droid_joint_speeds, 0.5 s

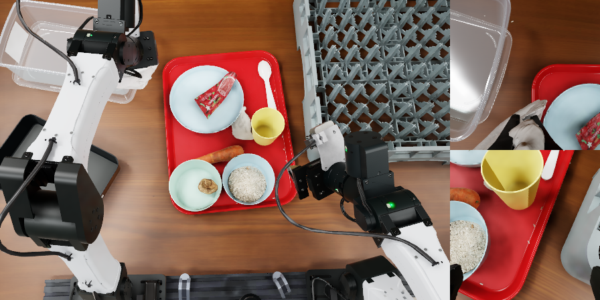R joints 13 54 33 -31 -11 -8, 250 -158 136, 54 33 -78, 43 -90 -8, 92. L joints -7 110 95 -43 -2 -12, 490 195 177, 52 -3 -85, 7 -99 8, 10. Camera 43 32 891, 30 -2 -95, -3 -100 1

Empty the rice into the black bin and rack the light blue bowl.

[0.07, 0.33, 0.24, -0.21, -0.06, -0.11, 0.00, 0.23, 0.17, 0.34, -0.08, 0.10, 0.27, 1.00]
